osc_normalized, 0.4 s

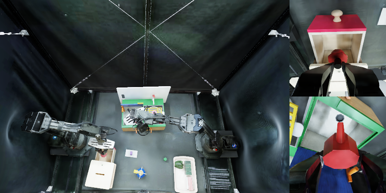R 146 80 168, 22 14 -96, -57 82 -1, 56. L -90 258 150, -34 3 -94, -13 -99 1, 13. Camera -219 17 1239, 44 -1 -90, 1 -100 2

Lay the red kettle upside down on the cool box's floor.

[0.062, 0.014, -0.187, -0.001, 0.006, -0.012, 0.53, -0.049, 0.006, -0.162, 0.000, 0.000, 0.000, 1.00]
